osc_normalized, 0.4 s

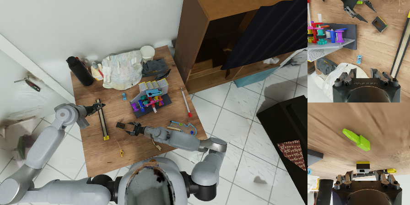R 367 169 38, 33 81 -50, -93 37 0, 55. L 461 288 254, 43 -33 -84, -31 82 -48, 36. Camera 78 -21 1264, 36 -2 -93, -8 -100 -1

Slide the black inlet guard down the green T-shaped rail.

[0.050, 0.104, -0.080, 0.015, -0.016, 0.014, -0.11, 0.000, 0.000, 0.000, 0.000, 0.000, 0.000, 0.28]
